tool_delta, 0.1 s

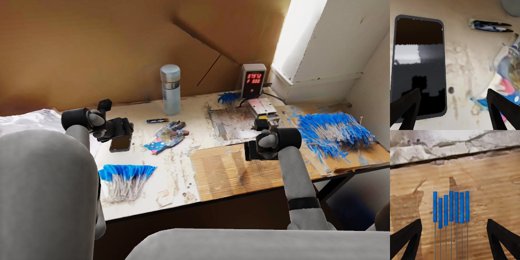R 234 593 452, -1 88 48, 100 0 3, 71. L -284 548 525, 21 77 61, 95 -30 5, 71. Base. Camera 629, 0 72 70, 100 0 0

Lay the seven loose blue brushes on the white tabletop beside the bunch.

R504500502500501500500 L493509494493497496491 B500500500
